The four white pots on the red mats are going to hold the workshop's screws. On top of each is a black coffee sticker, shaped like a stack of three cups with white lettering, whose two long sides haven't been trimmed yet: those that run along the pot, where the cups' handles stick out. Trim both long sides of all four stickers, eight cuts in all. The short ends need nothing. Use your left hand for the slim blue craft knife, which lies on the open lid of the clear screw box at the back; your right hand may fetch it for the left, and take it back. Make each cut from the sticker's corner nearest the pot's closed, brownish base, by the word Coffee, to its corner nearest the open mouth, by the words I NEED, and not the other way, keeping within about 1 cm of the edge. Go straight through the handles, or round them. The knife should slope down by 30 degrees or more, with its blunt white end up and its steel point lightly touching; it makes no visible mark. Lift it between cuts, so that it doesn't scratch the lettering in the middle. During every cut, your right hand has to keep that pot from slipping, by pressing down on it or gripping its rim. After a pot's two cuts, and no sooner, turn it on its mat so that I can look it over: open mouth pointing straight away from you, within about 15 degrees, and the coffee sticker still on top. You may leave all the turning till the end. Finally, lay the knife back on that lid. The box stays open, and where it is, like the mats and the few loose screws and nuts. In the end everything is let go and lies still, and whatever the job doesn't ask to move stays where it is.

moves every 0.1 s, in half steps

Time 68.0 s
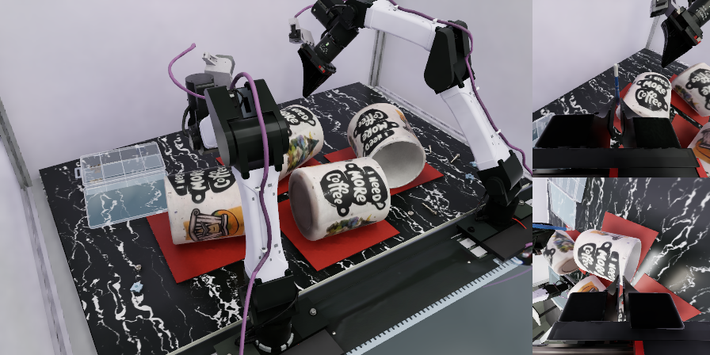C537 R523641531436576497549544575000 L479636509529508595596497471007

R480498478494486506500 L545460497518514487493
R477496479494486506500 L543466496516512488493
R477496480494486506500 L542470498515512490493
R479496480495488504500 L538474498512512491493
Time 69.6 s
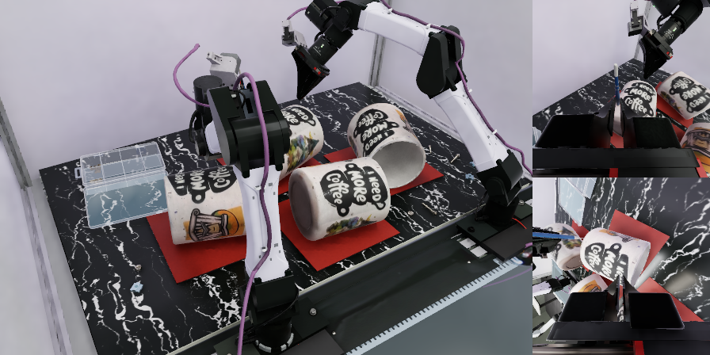C537 R519641528434574490542548577000 L487632509537497593593492463007

R503506504
R501502503
hold
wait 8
R500510504 L502500496
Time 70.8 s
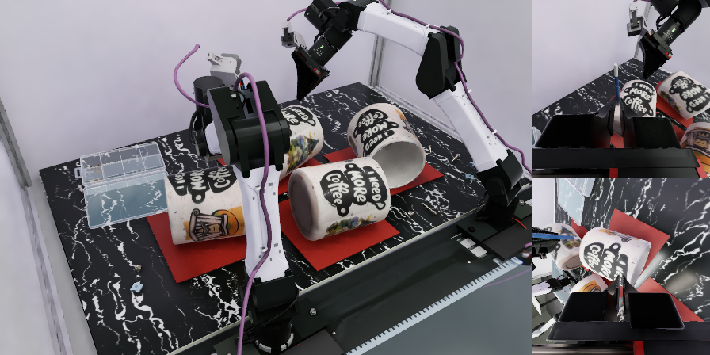C537 R519642528434574489542548577000 L487632508537497593592492463007

R500518504 L503502495
R500524504 L504504493
R503520504 L506506494
R500504504506500506500 L507504492
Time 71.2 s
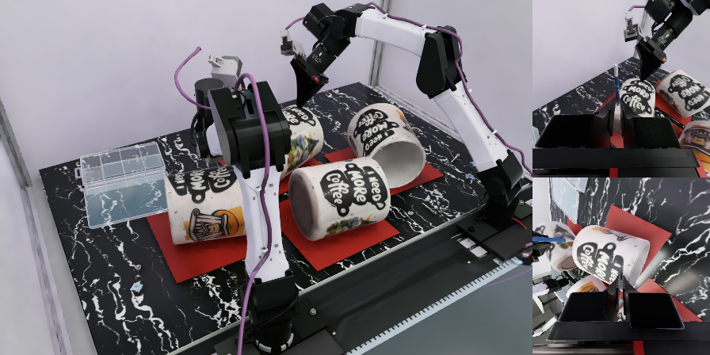C537 R519647528436576488543549576000 L488633507537498593592491463007

R500498504506500506500 L507502492
R499504506507500504500 L506498494
R499508506 L502496496506500501493
R499512506 L504500497
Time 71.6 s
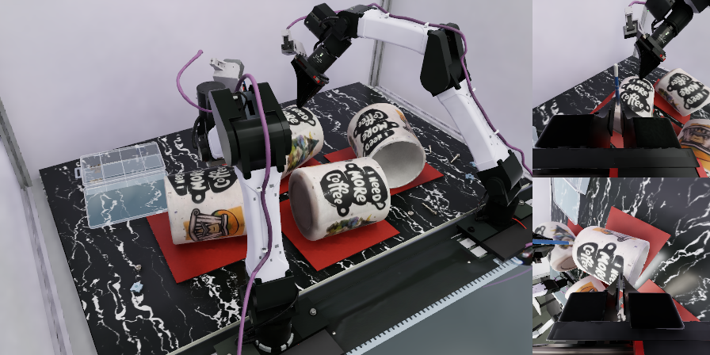C537 R519647528434574489542548577000 L489635506537498593592491463007

R499516506 L505504496
R500516504 L506508497
R499516506 L506510497
R499516506 L505510498
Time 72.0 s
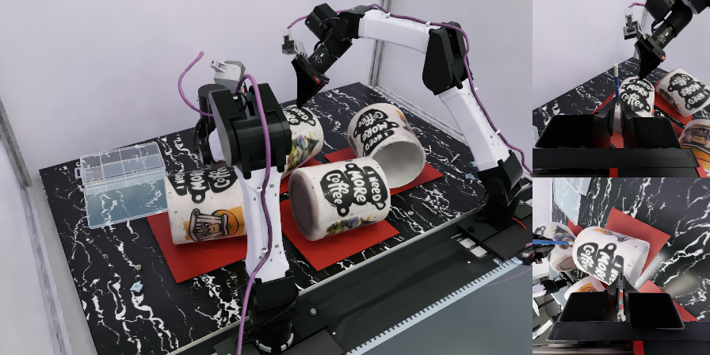C537 R519647528433574490541548578000 L489635505536496593593492463007

R500516504 L507510499
R501516507 L511510504
R502516505 L514512508
R502516505 L516514516
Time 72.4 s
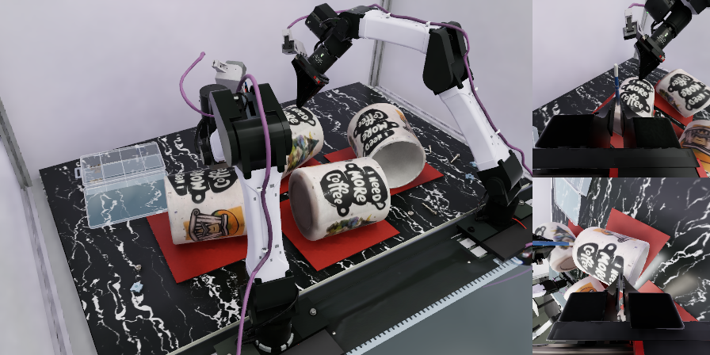C537 R519647528433574490541548578000 L489635506536496593593493464007

R502516505 L515518522
R502516505 L517522532
R502516505 L517526539
R502516505 L520528547
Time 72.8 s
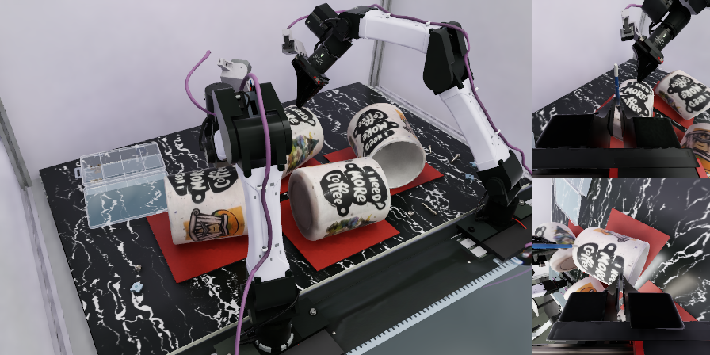C537 R519647528433574490541548578000 L492634508537495593593494463007

R502516505 L518528546
R502516505 L521528545494500499493
R502516505 L522528544492500498493
R502516505 L524526543492500498493
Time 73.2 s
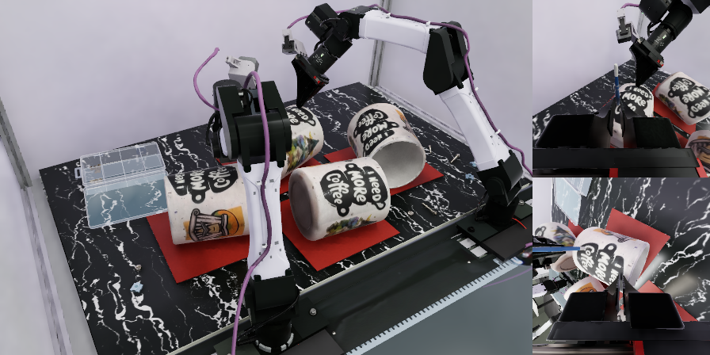C537 R519647528433574490541548578000 L497635513538494592592495461007

R502516505 L524526543493500496493
R502516505 L523526542493498496493
R502516505 L522528539493498496493
R502516505 L522526539493498496493
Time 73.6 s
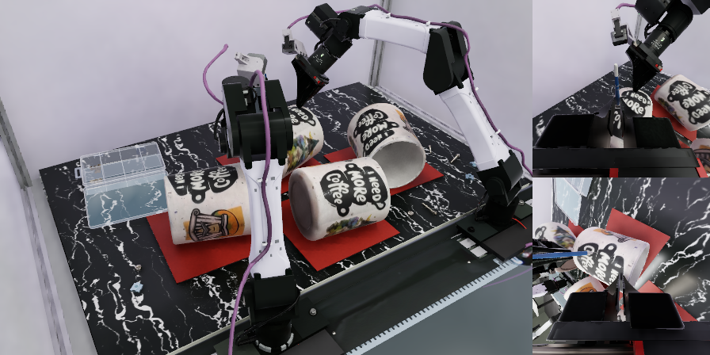C537 R519647528433573490541548578000 L501634517539494592592495461007

R502516505 L522526539493498496493
R500516504 L523528542493498496493
R502516505 L523528542493498496493
R502516505 L522528544493498496493
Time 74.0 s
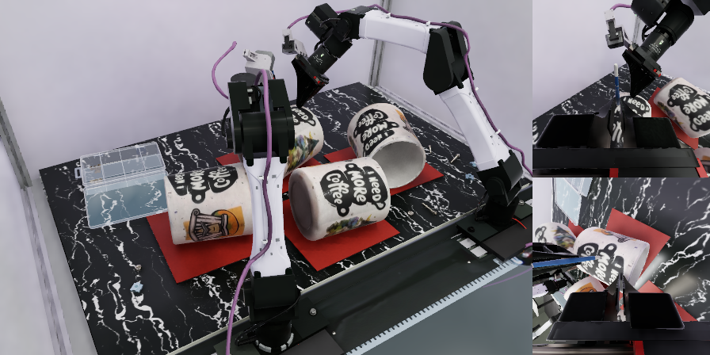C537 R519647528433573490541548578000 L506634521539493592592495460007

R502516505 L520530543493498496493
R502516505 L522530544493498496493
R503516504 L523528542493498496493
R503516504 L520528538493500496493
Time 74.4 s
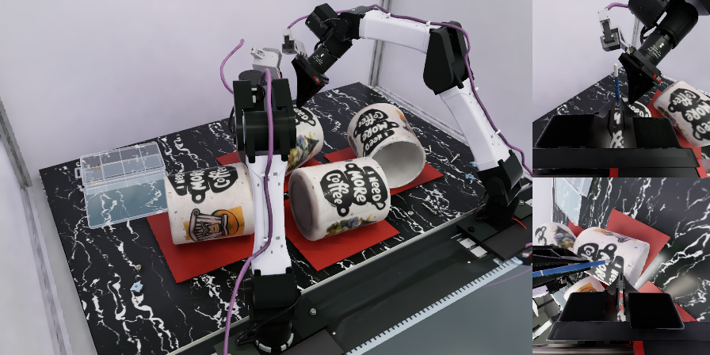C537 R519647528433573490541548578000 L510634525539492592592495460007

R503516504 L519526536493500496493
R503514504 L513528530493498496493
R503514504 L510528528491498495493
R503516504 L493508530493498496493
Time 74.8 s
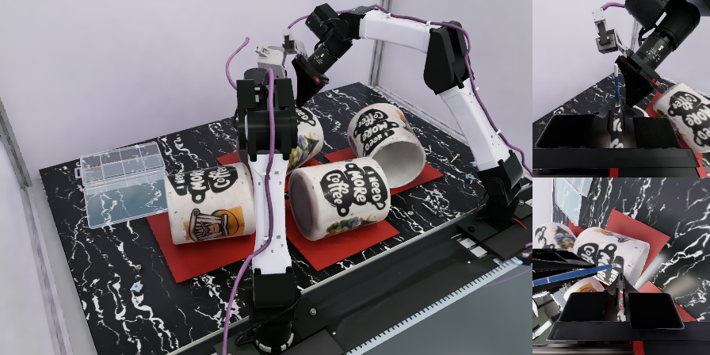C537 R519647528433573490541548578000 L512634527539492592592495460007

R503514504 L477488533493498496493
R503516504 L473478517497500496493
R503516504 L472474496504500497493
R503514504 L473472465507502499493
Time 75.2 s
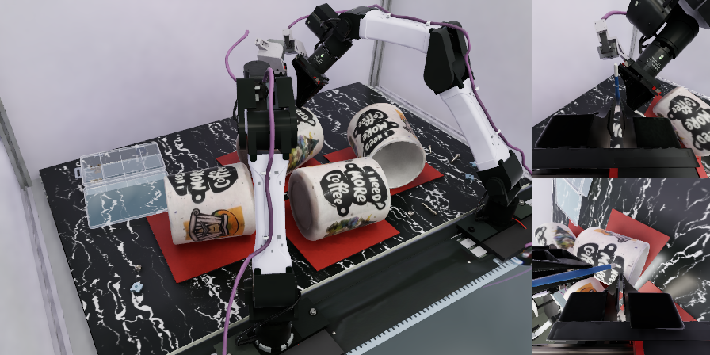C537 R519647528433573490541548578000 L512632529540493591591495460007

R503514504 L468456442512502500493
R503514504 L473444444516502500493
R503514504 L475432436519504499493
R503514504 L480444428517506498493
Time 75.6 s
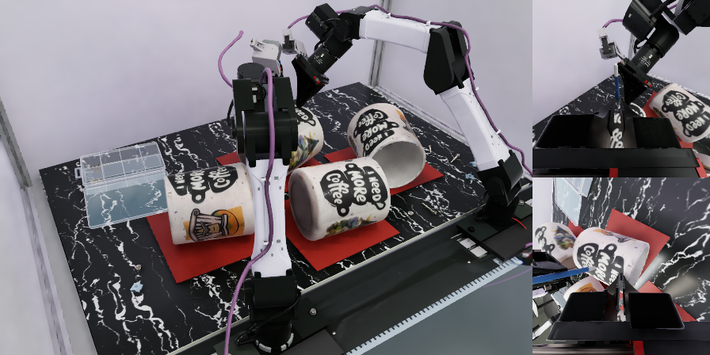C537 R519647528433573490541548578000 L509627520541491591591496459007

R501514503 L481468417509508496493
R501514503 L481480414507508495493
R501514503 L481482417506508497493
R501514503 L484490421505506496493
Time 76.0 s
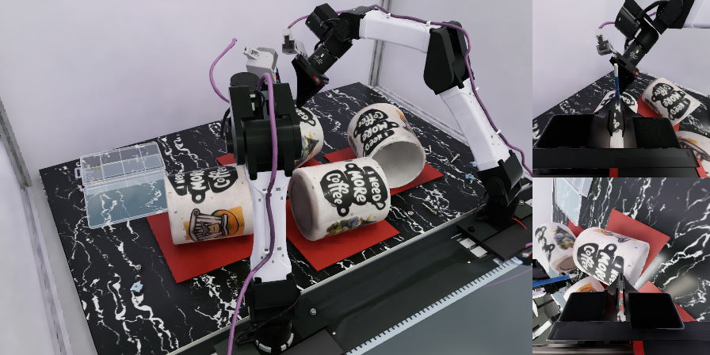C537 R519647528433573490540548578000 L507626506543490590590495456007

R501514503 L487490445504506497493
R501514503 L486498458
R501514503 L484510471503500499493
R501514503 L483522473
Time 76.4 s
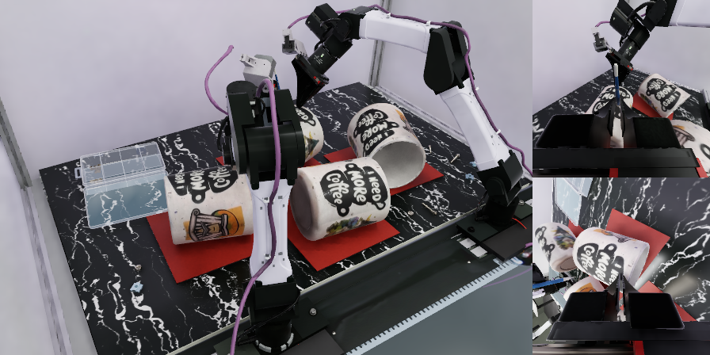C537 R519647528433573490540548578000 L507628499545489589589494454007

R501514503 L483520477500498500493
R501514503 L483506481
R501514503 L481500485504498502493
R501514503 L483500486
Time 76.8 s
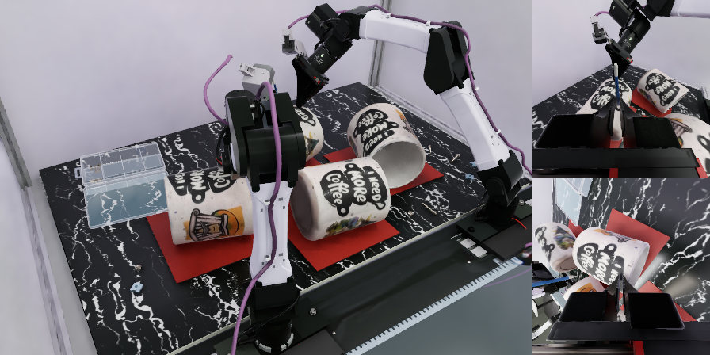C537 R519647528433573490540548578000 L506631495545491589589493455007

R501514503 L482502488
R501514503 L483506489
R501514503 L482506490503498504493
R501514503 L485500494
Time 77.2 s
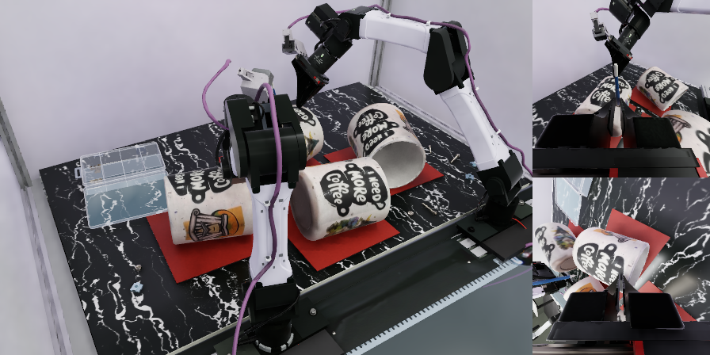C537 R519647528433573490540548578000 L506633493544492589589493455007

R501514503 L486494497
R501514503 L487494500
R501514503 L486498501
R501514503 L486500501
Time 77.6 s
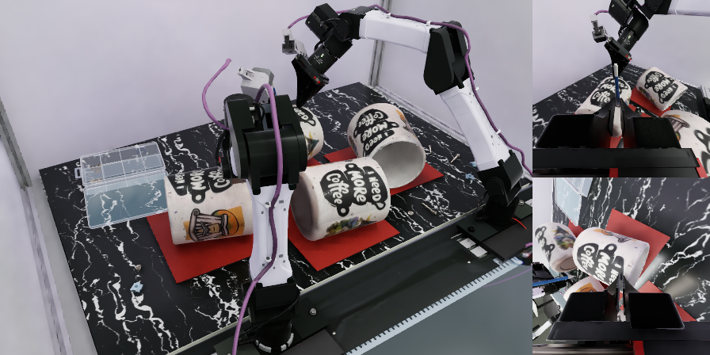C537 R519647528433573490540548578000 L506632493545491589589493455007

R501514503 L486500501
R501514503 L487502502
R501514503 L492500502
R501514503
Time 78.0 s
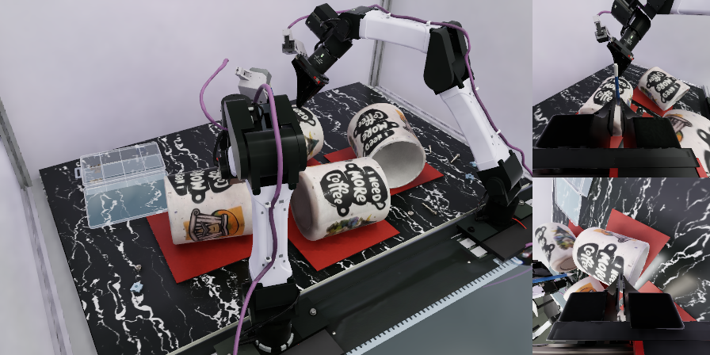C537 R519647528433573490540548578000 L504632493544491589589494456007

R501514503
R501514503
R501514503
R501514503
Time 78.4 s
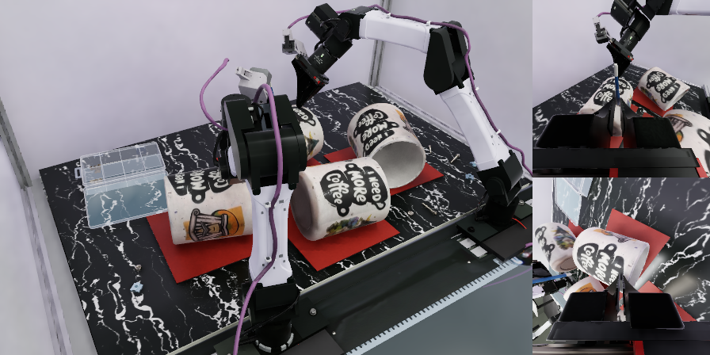C537 R519647528433573490540548578000 L504631493544490589589495455007

R501514503 L499504502
R501514503 L499504502
R501514503 L499504502
R501514503 L499504502
R501514503 L499504502
R501514503
R501514503
R501514503
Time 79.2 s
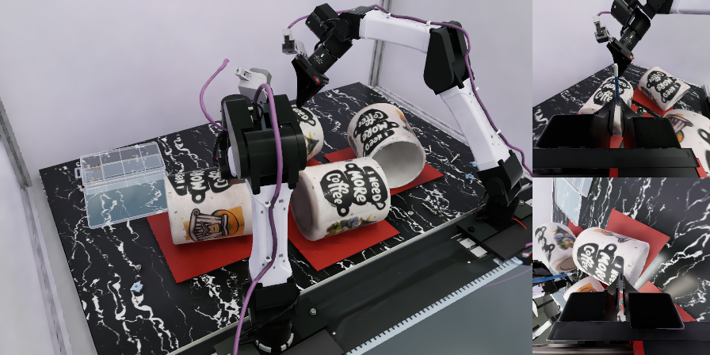C537 R519647528433573490540548578000 L504632493544491589589495455007

R501514503
R501514503
R501514503 L492506507
R501514503 L484514512
R501514503 L482520513
R501514503 L485516508
R501514503 L491500504
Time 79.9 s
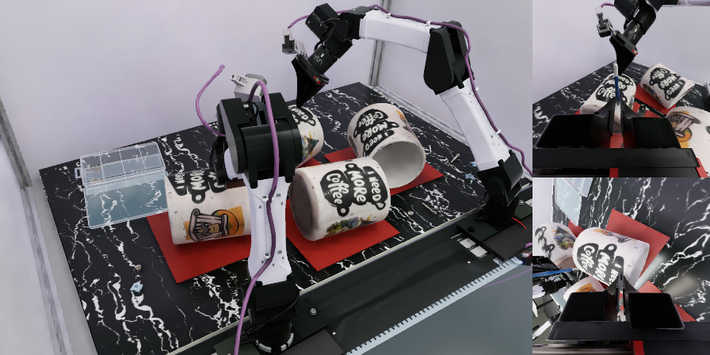C537 R519647528432573490540548578000 L502636494544492589589494455007

R502514501 L492504502
R502514501 L494504503
R502514501 L494504506
R503514499 L500506509
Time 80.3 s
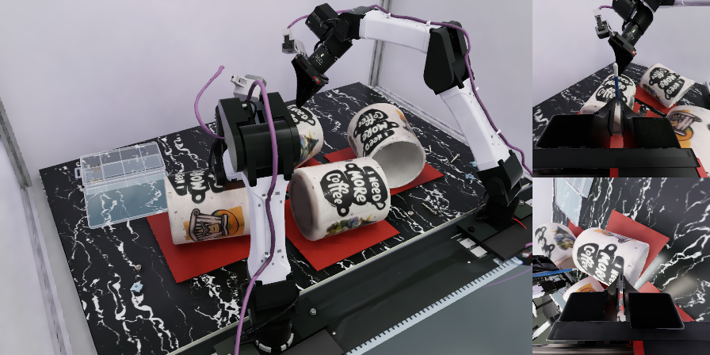C537 R519647528432573490540548578000 L502636494546490588589496454007

R503514499 L505508512
R503514499 L515510515
R503514499 L522512519496496498493
R503514499 L526516523495496497493
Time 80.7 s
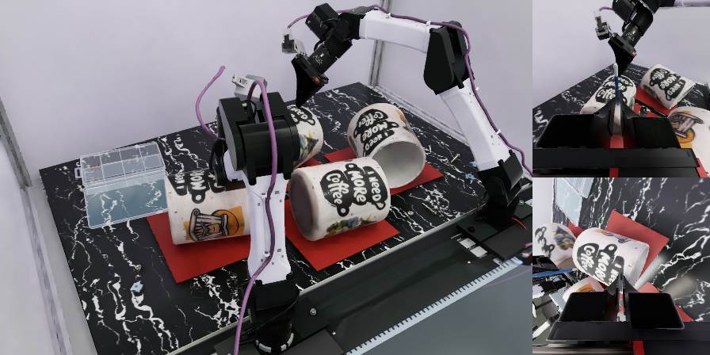C537 R519647529432573491540547579000 L503635495545489588589496454007

R503514499 L531518526495496497493
R503514499 L532518529494496499493
R503514499 L531518531494496499493
R504514500 L532518533493496501493
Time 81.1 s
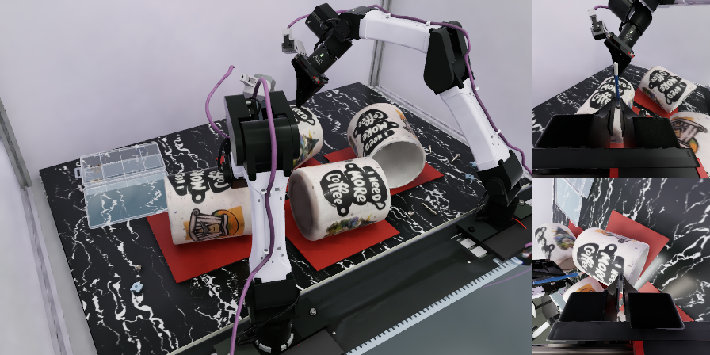C537 R519647529432573491540547579000 L507636498545488588589496454007

R504514497 L532516533493496501493
R504514497 L532518533491496500493
R503514499 L530518532490496501493
R504514500 L532518533490498501493
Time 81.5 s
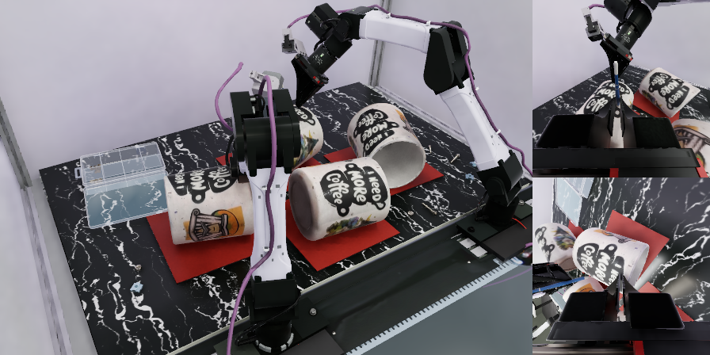C537 R519647529432573491540547579000 L511636502545488589589497454007

R504514500 L533520532490498501493
R503514499 L533522532490498501493
R503514499 L534522530490496501494
R504514500 L534524530491496500493
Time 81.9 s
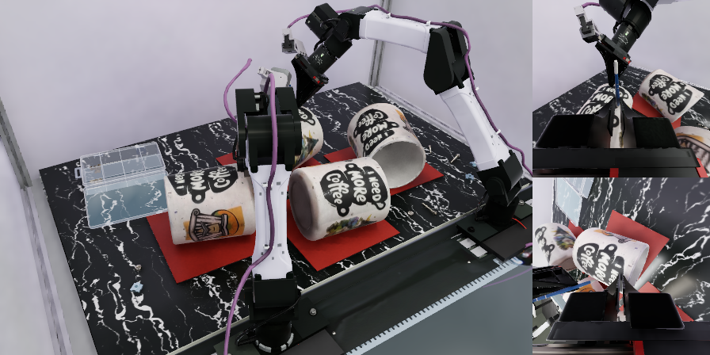C537 R519647529432573491540547579000 L515636506545489588589498454007

R504514500 L535524528491498500493
R504514497 L534524530491498500493
R504514497 L534524530493498501493
R504514497 L534524530493498501493
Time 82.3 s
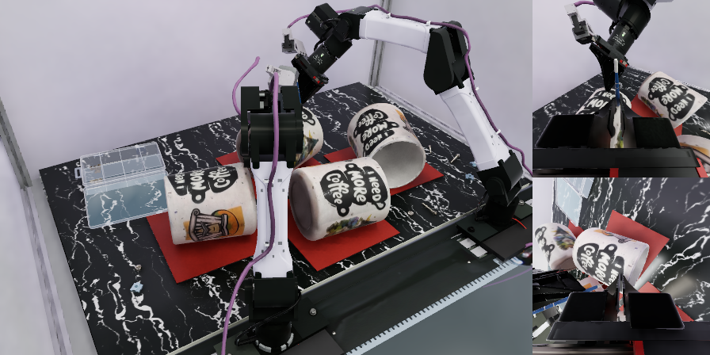C537 R519647529432573491540547579000 L520637510546488588589498454007

R504514500 L534524530493498501493
R503514499496502495500 L533522532491498500493
R504514497 L530520532491498500493
R504514497496502495500 L526520532490498501493
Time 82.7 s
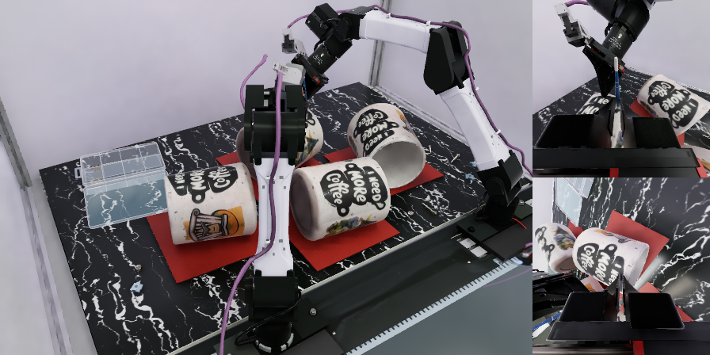C537 R519647529432573491540547579000 L523637514546487588588498453007

R504514497 L522518530490498501493
R504514497496502495500 L519520524490498501493
R504514497496502495500 L516520520490498501494
R504514497496502495500 L522500510490498501493
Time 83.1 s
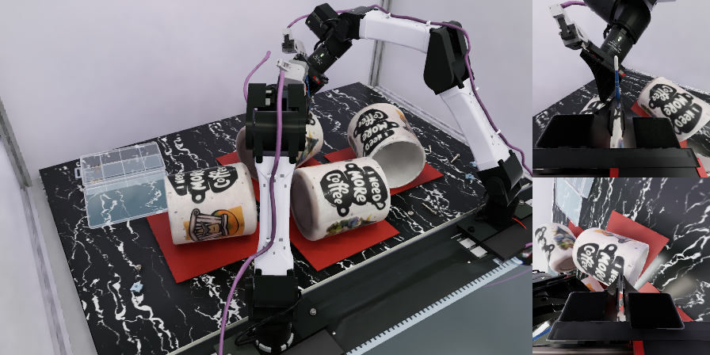C537 R519647529432573491540547579000 L525636517546487588588498453007

R505514498496502495500 L530480500490498501493
R506484497500502500500 L527470496493498501493
R508454493506502506500 L523460492497498501493
R511428492509502509500 L514446492
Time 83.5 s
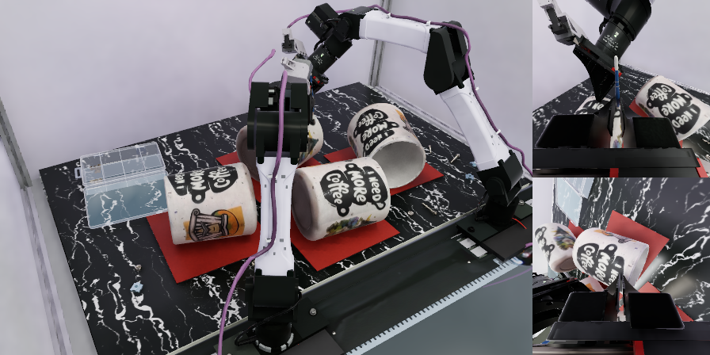C537 R519647529432573491540547579000 L527637517546491588589496454007

R527420496511504508500 L518440492505498496493
R540410501514506508500 L527438492506498494493
R568402501516510504500 L541442495503500490493
R588396498517514502500 L551446498498500487493
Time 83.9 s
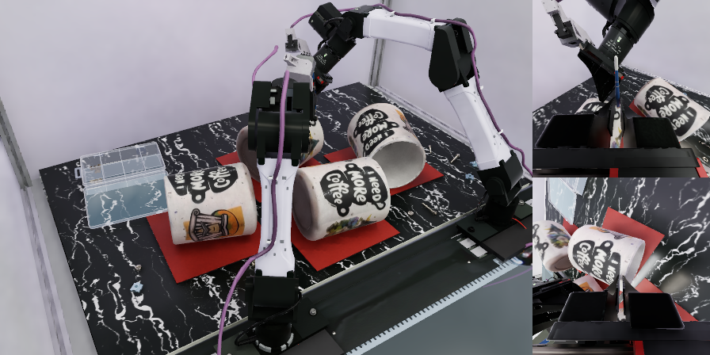C537 R523647529435576495543543580000 L529635517545492589589496455007

R581394498515512506500 L544448499498500487493
R585394498515514506500 L542456502494496485493
R587402495515512506500 L538466505492494486493
R595418488512512502500 L542472507490494485493
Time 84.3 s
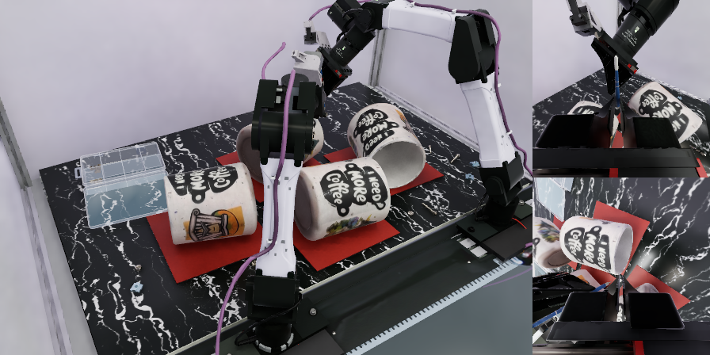C537 R536643530438579502550537579000 L535634518544493590589491456007

R600422488515514501500 L543480510487494486493
R601422491517516502500 L542494511483492489493
R597424489518516501500 L540506515482490490493
R596428491520516502500 L539522517480490491493
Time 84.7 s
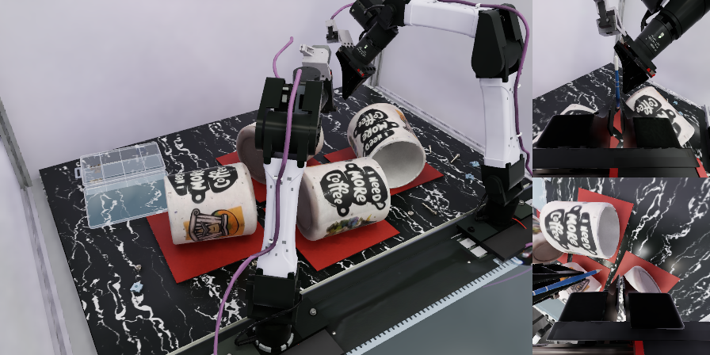C537 R549642530443582509557531576000 L539632520541495591590486459007

R592432493521516503500 L541534518479490493493
R589440491520514502500 L536540517478490495493
R562438495519512506500 L528530511482492495493
R548442496519510508500 L527520510485492494493
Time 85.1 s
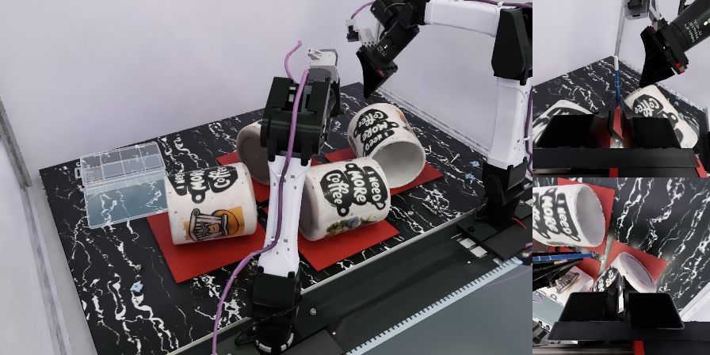C537 R563641529450585517564523574000 L543638522538503593591482463007

R540450494517508507500 L525512509488492493493
R538454493516508509500 L527510508489492494493
R534452496516508509500 L528510506490494497493
R529448497515506510500 L526510503490496497493
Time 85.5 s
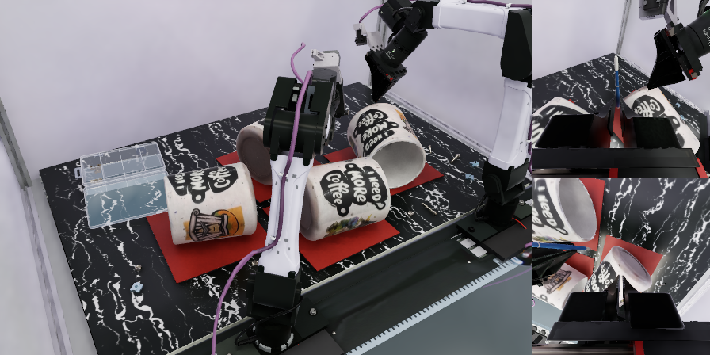C537 R570643529454586521567518572000 L545640523534507594593480468007

R522444498516506513500 L523506503493496496493
R517446498514506512500 L520504504493496496493
R516446495514506512500 L523504503494496494493
R515446497514506512500 L523502503493498496493
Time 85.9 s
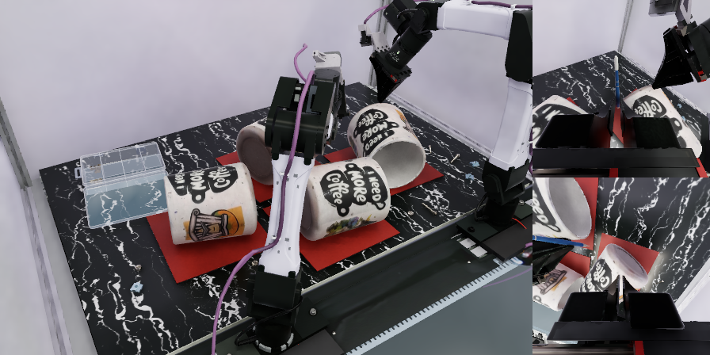C537 R572644529455586524568516571000 L545642524532509594593480470007

R514446496514504512500 L524502502494498494493
R511444497511504513500 L522498501496500495493
R504444497511504513500 L521496500
R500444496510502515500 L519496499
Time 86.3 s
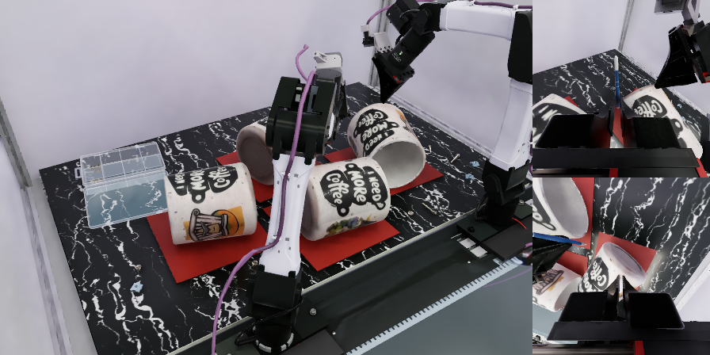C537 R575644529456586525569514571000 L546643524532510594593479471007

R498444495510502515500 L519494499
R498444495510502515500 L519492499
R498442495510502515500 L519494499
R497446494508502514500 L512496500
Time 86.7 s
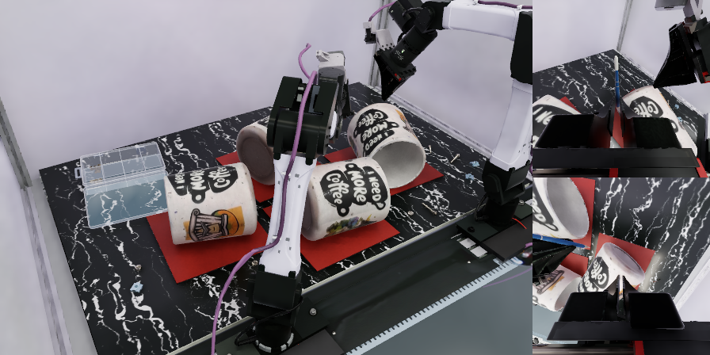C537 R575641529455585528569513571000 L548642524532510594593477470007

R494458494505502512500
R491476495501500510500
R492488498499500506500 L496502500
R493492501
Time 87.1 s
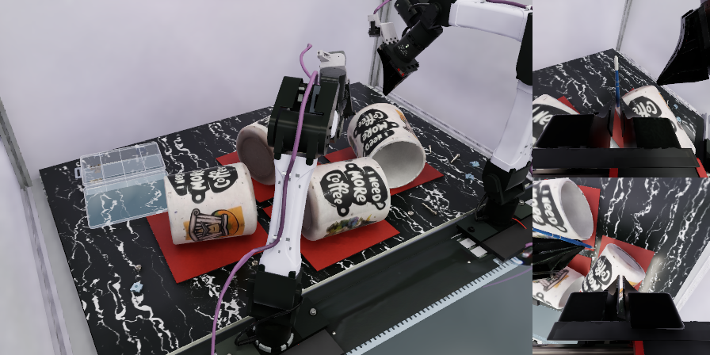C537 R575638528452583530569514571000 L549642524532511594593477471007

R495494502
R496494503
R498496504
hold
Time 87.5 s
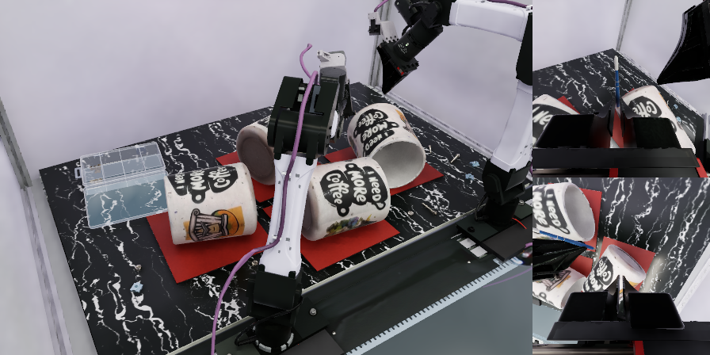C537 R574637529451582530569515571000 L549642524532511594593477471007

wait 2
R500504500
R500504500
R500504500
R501504498
R501504498
R500504500
R502518501495500497500 L504500502500498500493
R501530503490500497500 L507502504499498497493
R501544503487500495500 L511502506497496496493
